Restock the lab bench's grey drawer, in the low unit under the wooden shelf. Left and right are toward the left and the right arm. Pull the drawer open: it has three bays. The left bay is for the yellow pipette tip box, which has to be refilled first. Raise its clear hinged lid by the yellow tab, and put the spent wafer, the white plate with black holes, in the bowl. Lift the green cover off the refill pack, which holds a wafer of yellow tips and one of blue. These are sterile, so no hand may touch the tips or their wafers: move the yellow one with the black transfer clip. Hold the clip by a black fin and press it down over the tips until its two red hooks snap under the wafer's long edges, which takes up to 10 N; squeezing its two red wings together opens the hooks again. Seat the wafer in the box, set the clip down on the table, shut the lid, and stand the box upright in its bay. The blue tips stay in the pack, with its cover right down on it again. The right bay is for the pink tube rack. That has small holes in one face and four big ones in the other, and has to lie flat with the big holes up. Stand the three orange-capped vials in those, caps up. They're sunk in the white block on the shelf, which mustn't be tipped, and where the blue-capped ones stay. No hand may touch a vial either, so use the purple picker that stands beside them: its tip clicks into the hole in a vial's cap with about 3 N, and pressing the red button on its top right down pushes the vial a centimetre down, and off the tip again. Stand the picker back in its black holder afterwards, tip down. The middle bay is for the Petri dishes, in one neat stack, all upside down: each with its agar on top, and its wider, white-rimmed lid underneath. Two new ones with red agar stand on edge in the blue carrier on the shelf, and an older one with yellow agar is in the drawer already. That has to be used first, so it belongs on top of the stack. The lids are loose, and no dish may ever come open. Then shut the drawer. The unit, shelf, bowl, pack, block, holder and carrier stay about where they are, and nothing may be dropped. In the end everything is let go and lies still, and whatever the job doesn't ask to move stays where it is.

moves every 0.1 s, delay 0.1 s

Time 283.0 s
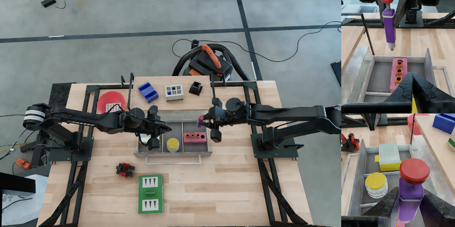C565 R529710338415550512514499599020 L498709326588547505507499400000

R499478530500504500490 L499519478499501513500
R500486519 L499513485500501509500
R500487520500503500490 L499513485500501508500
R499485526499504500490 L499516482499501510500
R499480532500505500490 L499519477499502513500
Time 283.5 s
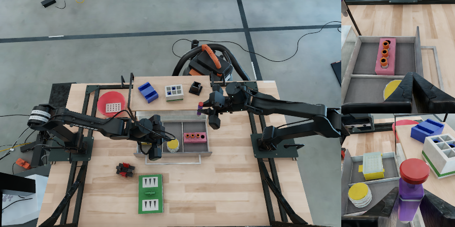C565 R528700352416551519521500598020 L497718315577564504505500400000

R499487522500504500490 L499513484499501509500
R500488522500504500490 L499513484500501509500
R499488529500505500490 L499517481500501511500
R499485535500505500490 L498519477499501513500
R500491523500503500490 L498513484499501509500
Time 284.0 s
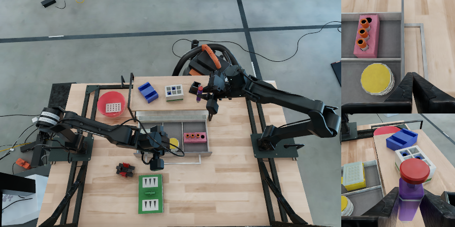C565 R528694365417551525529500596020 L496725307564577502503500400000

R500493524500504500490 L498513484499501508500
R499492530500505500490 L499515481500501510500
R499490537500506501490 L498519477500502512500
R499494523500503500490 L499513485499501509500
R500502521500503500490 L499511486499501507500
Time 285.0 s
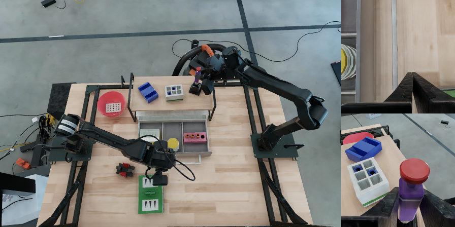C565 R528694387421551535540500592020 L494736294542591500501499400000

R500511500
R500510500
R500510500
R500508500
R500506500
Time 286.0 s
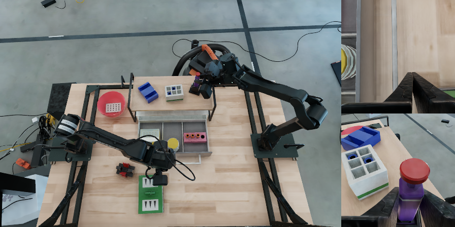C565 R527702387421550535540500592020 L494736294542591500501499400000

R500504499
hold
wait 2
R500500500500500500530 L501511500
R500500500500500500530 L501524500
R500500500500500500526 L500532500
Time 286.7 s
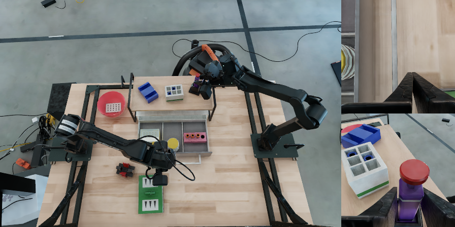C565 R527703386421551534540500592033 L494739294543590500501499400000

R500500500500500500507 L501530501501500501500
L500518507
L500507512502500501500
R509494496500500500531 L500501515504500500500
R519486492500500500531 L500500515504500500500
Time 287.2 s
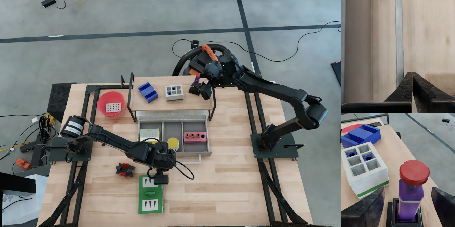C565 R528703386421551534540500592054 L494748296541591501501501400000

R526481489500500500520 L500500520507499500500
R527480488 L500500522509499500500
R525481488 L500500521510499500500
R522483491 L500500528513499500500
R519485491 L499500535516499500500
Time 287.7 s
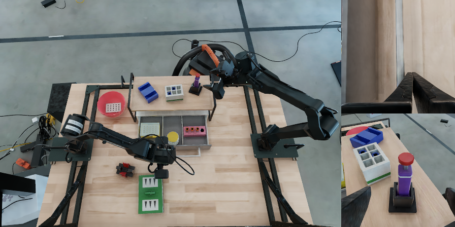C565 R540694381421551534540500592079 L494748306542590513501514401000

R513490494 L499500529513500500500
R505495497 L500500530513500500500
L500500533515499500500
L499499527513499500500
L499500530514499500500
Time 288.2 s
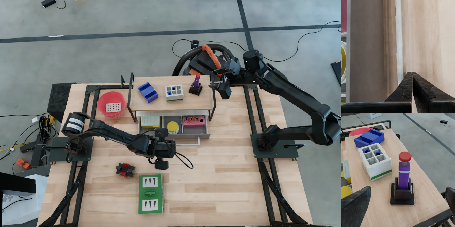C565 R544690379421550534540500592079 L494749321542584534500537407000

L500500534515499500500
L499501527512500500500
L499500528512499500500
L500499529514499500500
L500499525511499500500
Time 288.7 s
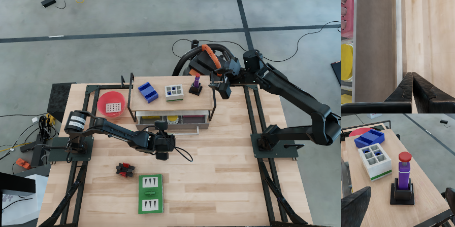C565 R544690379421550534540500592079 L494749335543575551501556417000

L499499521507499500500
L500499516504500500500
L500500514
L499500514502500500500
L499500514502499500500
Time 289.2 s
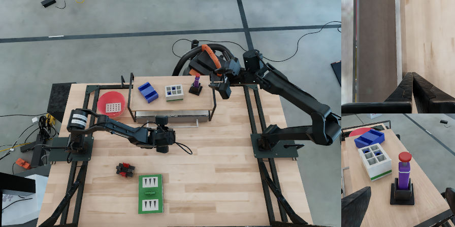C565 R544690379421550534540500592079 L494749344543569558500564423000

L500500509
L500499505
L496490499
L490483493
L489473488501499500540
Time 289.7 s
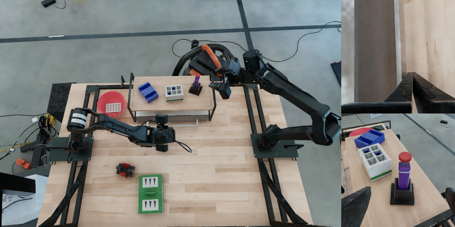C565 R544690379421550534540500592079 L493747345543569558500565424000

L489470484501500500540
L491473483500500500540
L493475486500500500540
L494477488500500500538
L495479490500500500525
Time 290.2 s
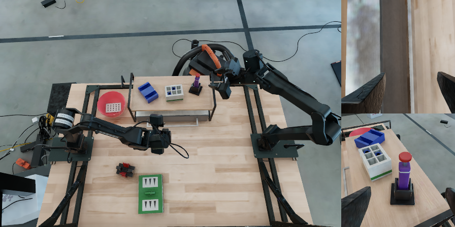C565 R544690379421550534540500592079 L489733338542568560500566425071

L496483492500500500509
L497487493
L498490494
L499491495
L499492497
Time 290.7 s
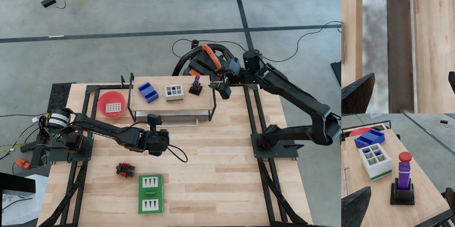C565 R544690379421550534540500592079 L487727335542568560500566425079

L499494497
L499495497
L499495497
L499495498
L499495498
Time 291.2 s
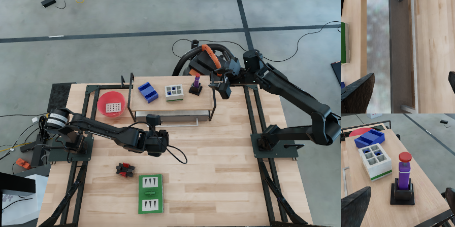C565 R544690379421550534540500592079 L487724334542568560500566425079

L500496499
L500498500
hold
hold
hold
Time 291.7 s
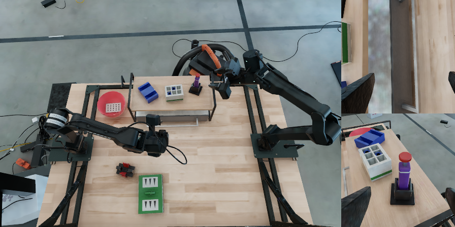C565 R544690379421550534540500592079 L487723333542568560500566425079

hold
hold
hold
hold
hold
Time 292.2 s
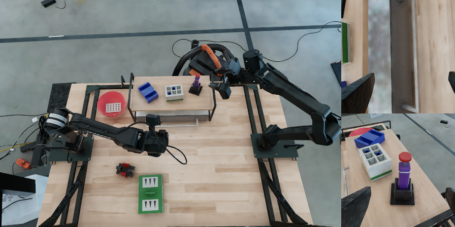C565 R544690379421550534540500592079 L487723333542568560500566425079

hold
hold
hold
hold
hold
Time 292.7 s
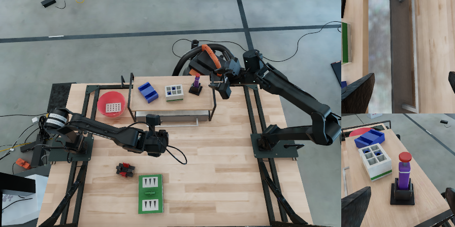C565 R544690379421550534540500592079 L487723333542568560500566425079

done
